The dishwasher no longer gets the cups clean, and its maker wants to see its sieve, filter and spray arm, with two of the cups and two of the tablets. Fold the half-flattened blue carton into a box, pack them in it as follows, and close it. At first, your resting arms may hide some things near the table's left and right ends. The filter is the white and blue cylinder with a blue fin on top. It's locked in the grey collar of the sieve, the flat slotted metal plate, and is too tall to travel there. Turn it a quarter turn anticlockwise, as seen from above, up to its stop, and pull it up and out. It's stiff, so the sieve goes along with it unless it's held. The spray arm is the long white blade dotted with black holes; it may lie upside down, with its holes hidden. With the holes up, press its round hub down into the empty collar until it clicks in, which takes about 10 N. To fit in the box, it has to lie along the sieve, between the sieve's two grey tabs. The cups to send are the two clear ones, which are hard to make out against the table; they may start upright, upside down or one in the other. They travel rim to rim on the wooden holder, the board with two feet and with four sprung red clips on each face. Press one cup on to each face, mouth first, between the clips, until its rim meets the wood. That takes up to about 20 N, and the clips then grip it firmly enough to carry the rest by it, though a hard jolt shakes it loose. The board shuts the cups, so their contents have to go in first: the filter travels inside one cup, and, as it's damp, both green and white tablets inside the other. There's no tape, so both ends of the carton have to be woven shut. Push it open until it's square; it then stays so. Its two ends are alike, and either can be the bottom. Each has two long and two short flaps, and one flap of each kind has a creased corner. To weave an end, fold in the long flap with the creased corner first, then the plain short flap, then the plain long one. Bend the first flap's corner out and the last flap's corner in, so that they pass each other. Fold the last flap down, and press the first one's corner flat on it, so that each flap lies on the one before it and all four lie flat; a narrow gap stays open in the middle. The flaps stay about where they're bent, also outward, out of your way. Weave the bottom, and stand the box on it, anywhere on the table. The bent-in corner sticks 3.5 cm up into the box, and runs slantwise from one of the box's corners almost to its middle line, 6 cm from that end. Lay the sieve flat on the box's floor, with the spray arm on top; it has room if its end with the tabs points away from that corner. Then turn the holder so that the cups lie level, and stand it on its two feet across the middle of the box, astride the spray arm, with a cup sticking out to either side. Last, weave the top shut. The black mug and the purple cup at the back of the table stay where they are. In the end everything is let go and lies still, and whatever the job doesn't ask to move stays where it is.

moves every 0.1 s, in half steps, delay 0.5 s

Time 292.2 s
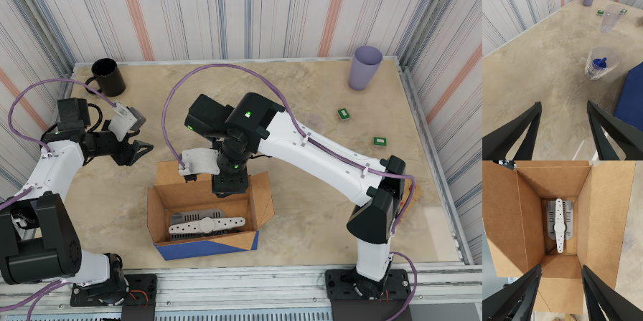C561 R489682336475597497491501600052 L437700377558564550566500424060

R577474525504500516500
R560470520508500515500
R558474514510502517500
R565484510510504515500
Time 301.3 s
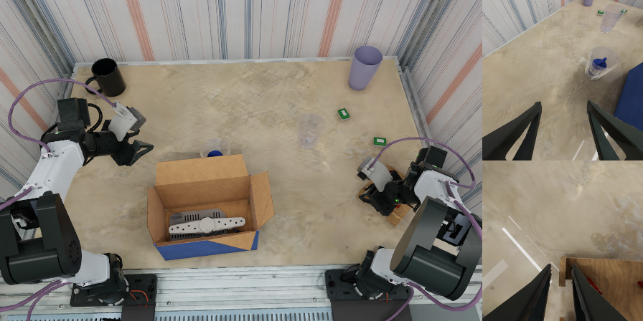C561 R579727350463586533568501573028 L437700377558564550566500424060

R499502494498500500493
R499502494
R499502494
R499502494
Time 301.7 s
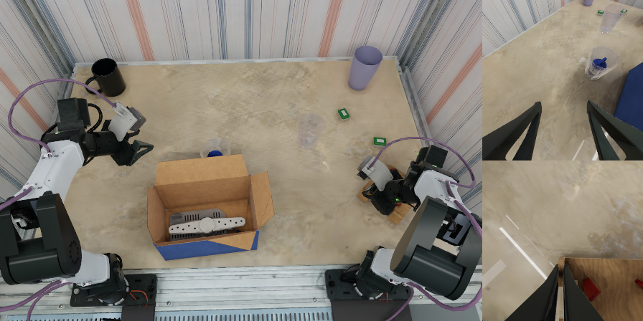C561 R580727351464587534569500573007 L437700377558564550566500424060

R499502494
R499502494
R499502494
R495488488494500503493
R492472481490500503493
R492456481490500503493
R490440485492500505493
R487426495
R486418503504500504493
R475420514510500503493
R468426523512500503493
R452432539516502502493
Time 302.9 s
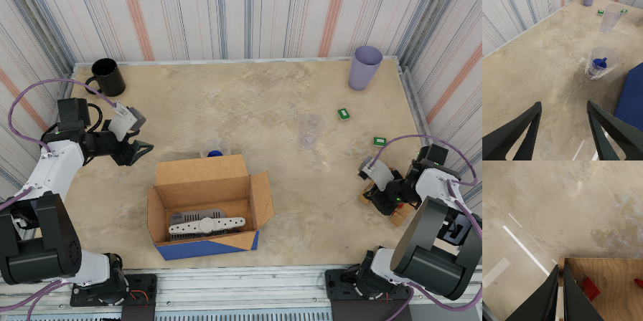C561 R580724349464589529569504572007 L437700377558564550566500425060

R443434554520506502493
R445440558522508502493
R448436567524512504493
R447432576528514503493
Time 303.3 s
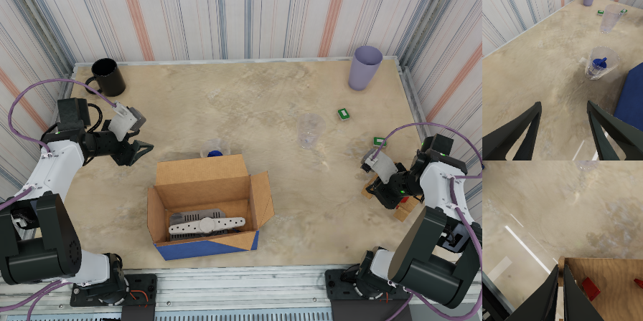C561 R577716351465589530569502573007 L437700377558564550566500425060

R438426581530514503493
R453432569529512505493
R453430569527514507493
R447430570527514507493
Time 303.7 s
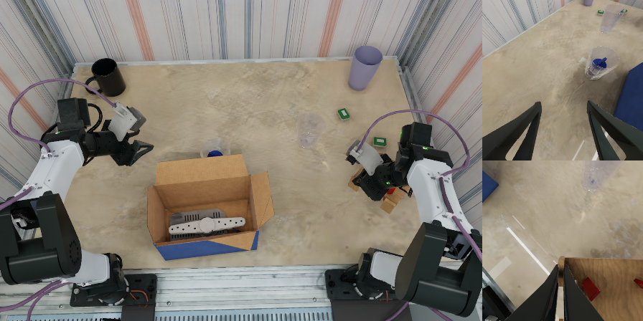C561 R568713354465588531568502573007 L437700377558564550566500425060

R431428573527512507493
R444436564523510508493
R446436566523512510493
R442434568523512510493
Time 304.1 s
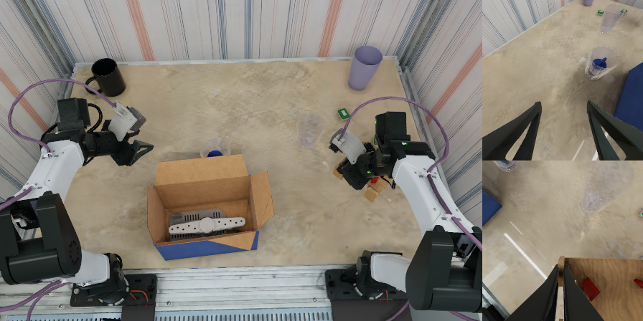C561 R559709361466587536571499570007 L437700377558564550566500425060

R427428574525510512493
R440432564525508512493
R440432566525510512493
R436430567523510512493
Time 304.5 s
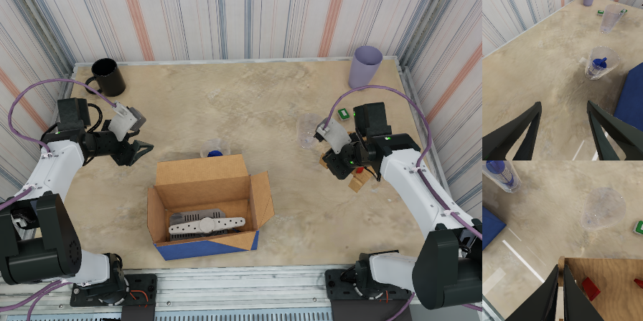C561 R550705366466585540573497568007 L437700377558564550566500425060

R421424572525508514493
R438430560525506514493
R440428560525508514493
R434428563523508512493
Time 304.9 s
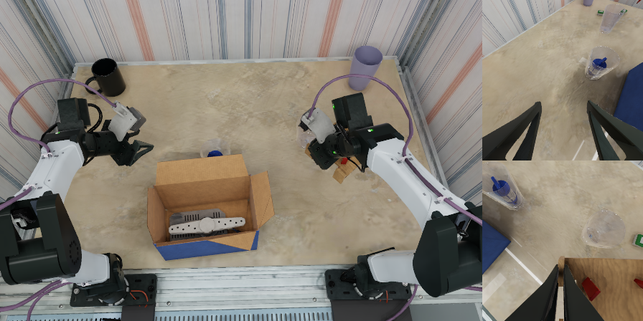C561 R541702372466584543575496566007 L437700377558564550566500425060

R417422571523508514493
R435428559523506514493
R439428556523508514493
R435426559523508514493
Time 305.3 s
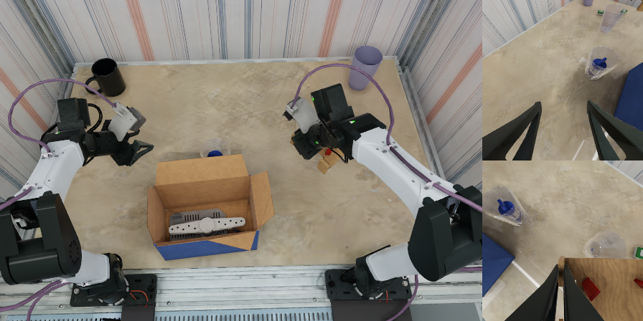C561 R531699377466582546576496564007 L437700377558564550566500425060

R416422567523506514493
R435430553521504512493
R439432552521506512493
R437430554521508512493
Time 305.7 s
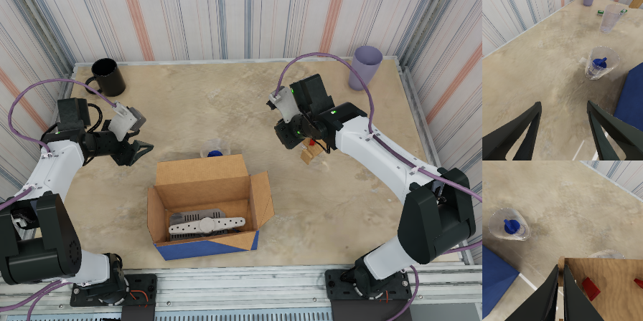C561 R522695383466580549578495563007 L437700377558564550566500425060

R420424562521508514493
R438436546517506512493
R442438542515506511493
R442438546515506509493
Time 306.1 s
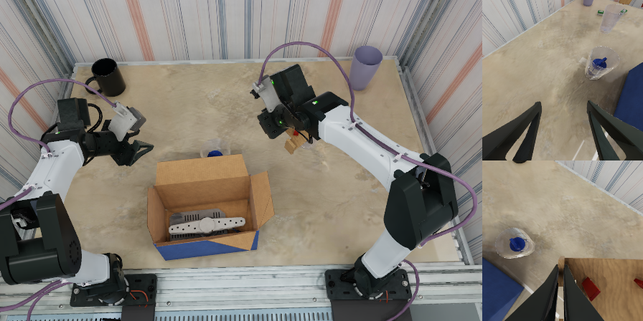C561 R512692389466578552579494561007 L437700377558564550566500425060

R425432554517506510493
R417434550515506511493
R420440546513508509493
R426442543513508507493
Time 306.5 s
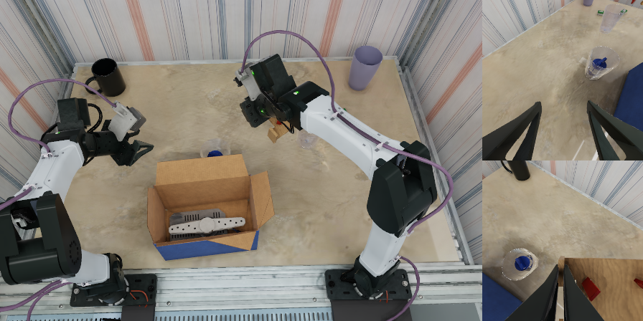C561 R502688395465575556580494559007 L437700377558564550566500425060

R426458525506510501493
R424472507500512498493
R445482497498512498493
R461500470491512495493
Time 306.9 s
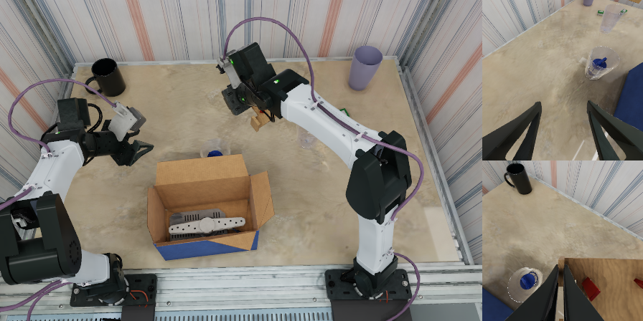C561 R489682403464572560582493557007 L437700377558564550566500425060

R475514452485514493493
R473512450487514495493
R468518441486514497493
R469524435484512500493
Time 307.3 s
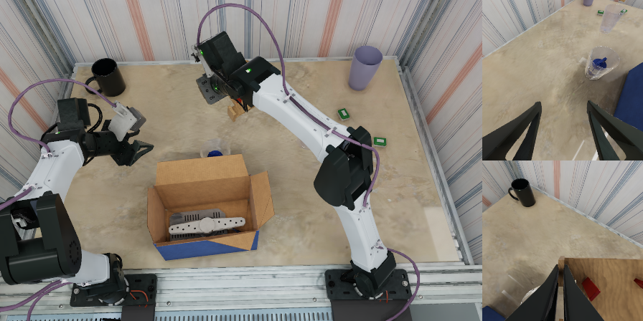C561 R474680406466571561583493555007 L437700377558564550566500425060

R473526434484514500493
R486510457490512501493
R484512459490512501493
R482512462490512503493
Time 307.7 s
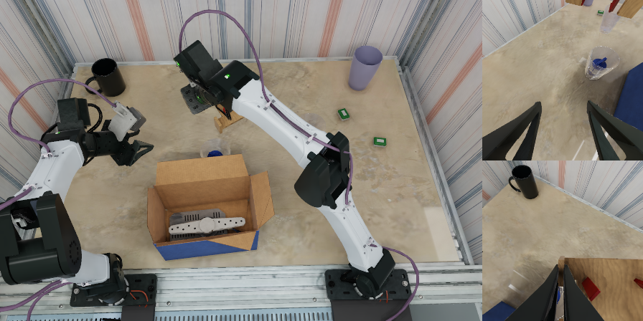C561 R469685397472578556585494552007 L437700377558564550566500425060

R478512460490510503493
R481506466492508503493
R480506478496506504493
R481506490499506506493
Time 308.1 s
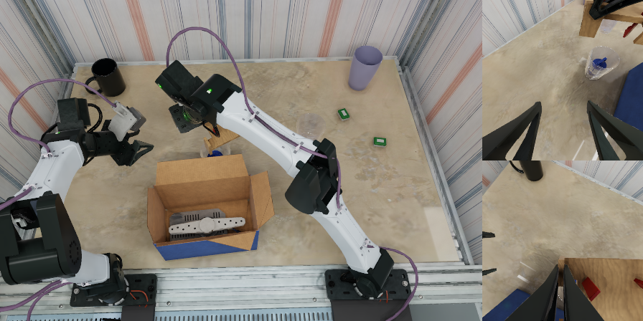C561 R465691387476584549587497549007 L437700377558564550566500425060

R486502497501504506493
R490510501
R490516501500502502493
R490516501
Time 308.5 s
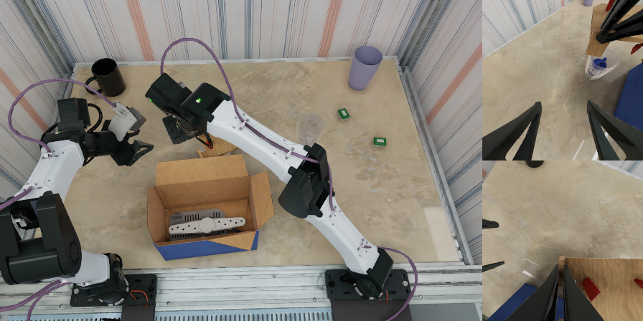C561 R461695381478587545589499546007 L437700377558564550566500425060

R486498505505500506493
R488502503505500506493
R488500503505500506493
R488496505505500506493
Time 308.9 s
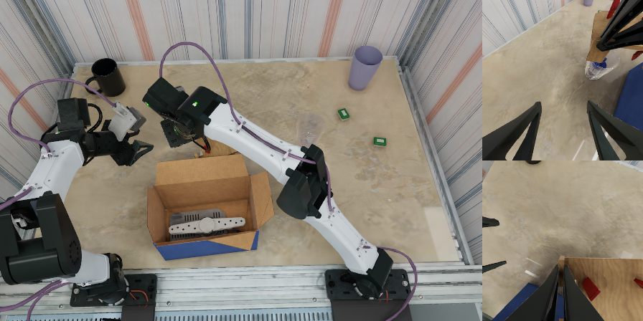C561 R461699380480588543590499544007 L437700377558564550566500425060

R487480507507498507493
R485476508507498509493
R487476507507498509493
R486476505507498509493
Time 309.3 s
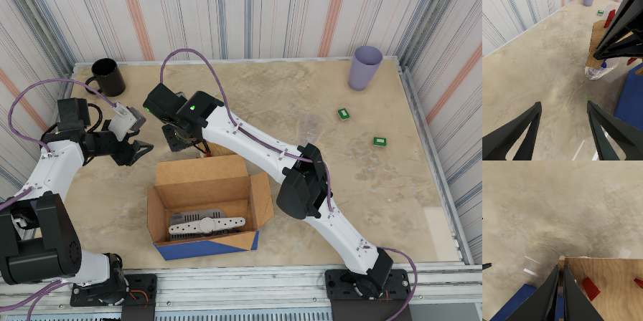C561 R462704379482589542590498543007 L437700377558564550566500425060

R488478505507498507493
R488474505507498507493
R490472505507498507493
R492474503505498506493
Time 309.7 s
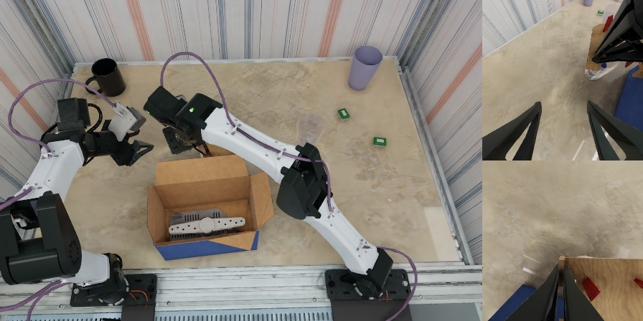C561 R461704380482589542590498543007 L437700377558564550566500425060

R494476503505500506493
R496478502
R498478502
R498478502
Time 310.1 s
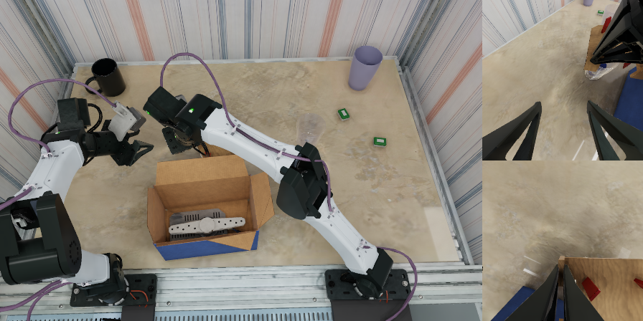C561 R461704380481589542590499543007 L437700377558564550566500425060

R500480502
R500480502
R500482502
R500488502
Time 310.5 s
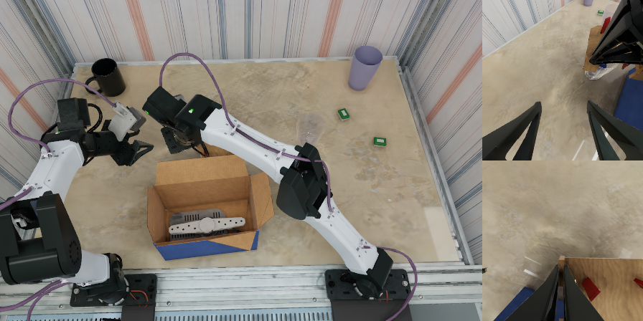C561 R460704380480588543590499543007 L437700377558564550566500425060

R500496500
R502502500
R502504500
R502504500
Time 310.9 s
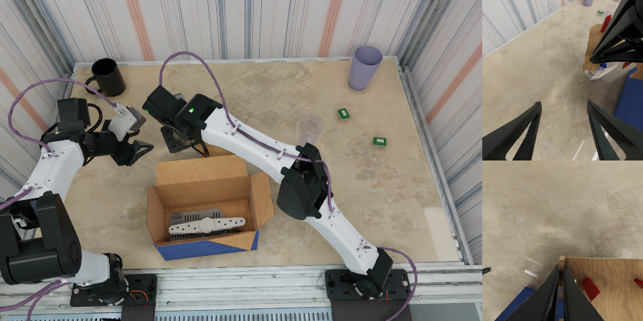C561 R460702380479587544590500543007 L437700377558564550566500425060

R502504498
R502504498
R502504498
R502504498
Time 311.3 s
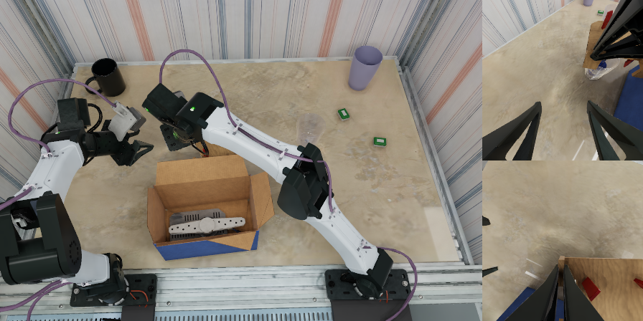C561 R460701380478587544590500543007 L437700377558564550566500425060

R502504498
R502504500
R500504504502500500493
R501504510
R501506512504500502493
R503508514
R503512514
R501514514
R503518512504500500493
R505522508
R505520508502500498493
R503512510
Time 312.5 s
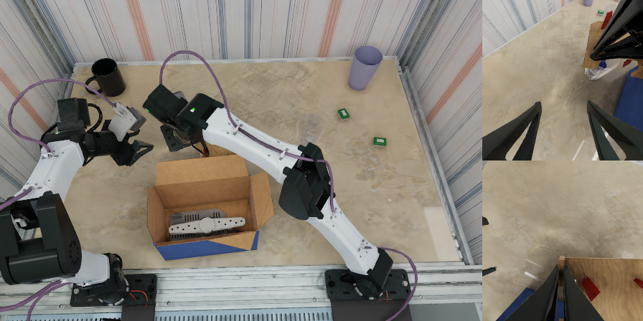C561 R460701381478586545590500543007 L437700377558564550566500425060

R503506512
R503506510
R503508508
R503508508
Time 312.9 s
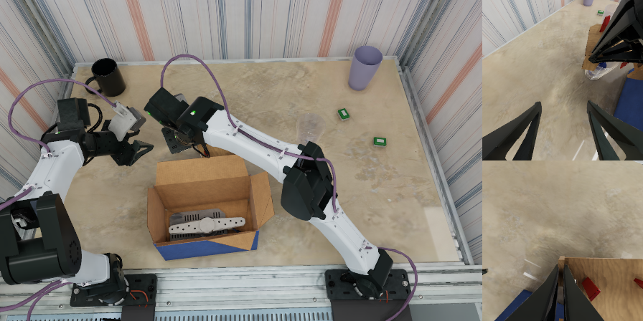C561 R460704381479587546590499543007 L437700377558564550566500425060

R503508508
R503508506
R502506504
R502504504
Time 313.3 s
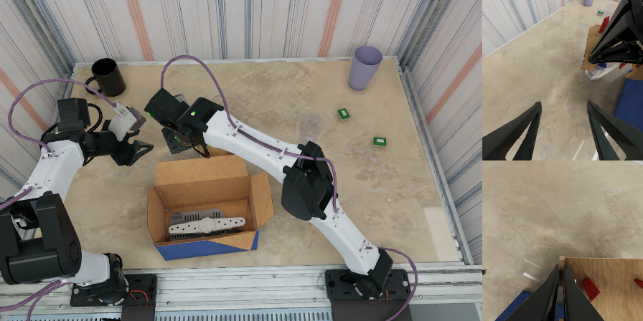C561 R460704381478586546590499544007 L437700377558564550566500425060

R502504504
R502502504
R502500504
R502500502
hold
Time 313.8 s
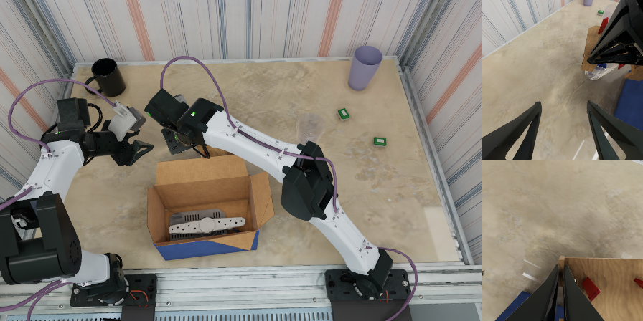C561 R460704381478586546590499544007 L437700377558564550566500425060

hold
hold
hold
R498506502
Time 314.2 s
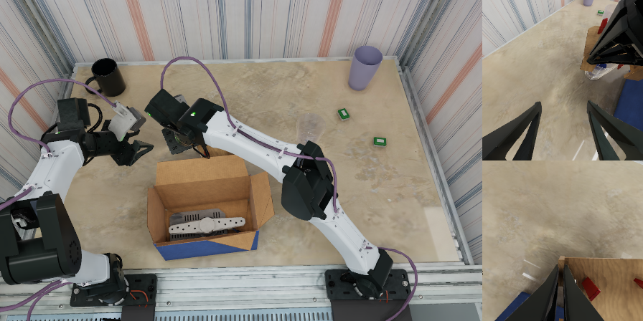C561 R460705381479586546590499544007 L437700377558564550566500425060

R494510503500500502493
R494510505
R496516502
R500522500
R502524498498500498493
R500510500
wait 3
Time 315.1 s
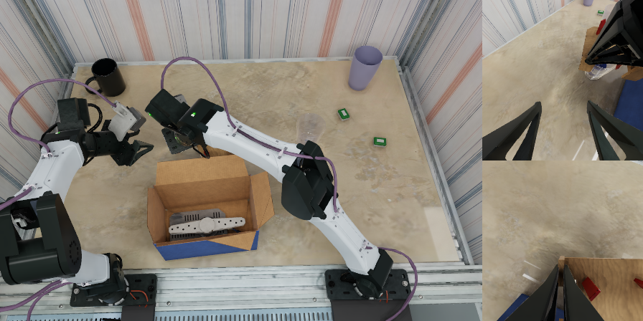C561 R460707382479586546590499544007 L437700377558564550566500425060

R500502500500500500517
R500502500500500500517
R500502500500500500514
hold
